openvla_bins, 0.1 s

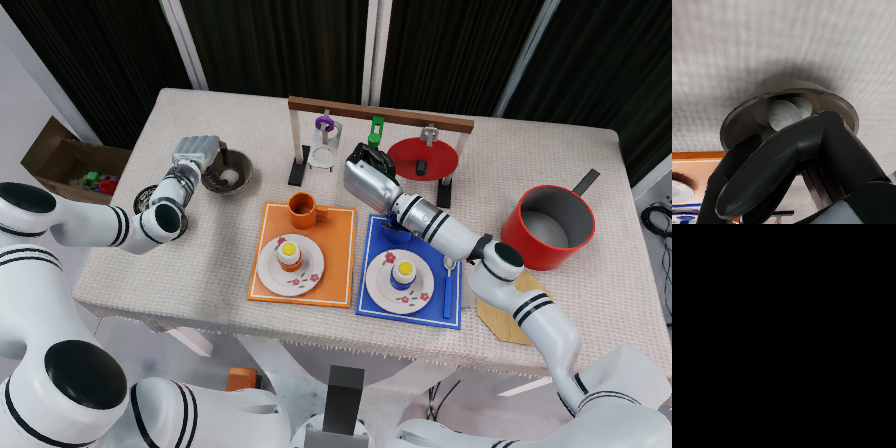R 73 -135 808, 17 -51 84, -98 -20 8, 21, tips -20 102 110, -40 121 135, -37 79 86, -44 88 62, -63 86 55. L -246 -114 953, 44 34 83, -3 -92 39, 41, tips 6 91 118, 25 125 143, 24 83 82, 40 84 70, 57 81 61. Camera 834, 0 -47 -88

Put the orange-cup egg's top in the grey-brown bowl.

128 126 129 128 126 129 0 128 128 128 128 128 128 128 128 128 128 128 128 128 128 128 128 128 128 128 128 128 118 128 128 128 128 128 128 128 128 128 128 128 128 128 128 128
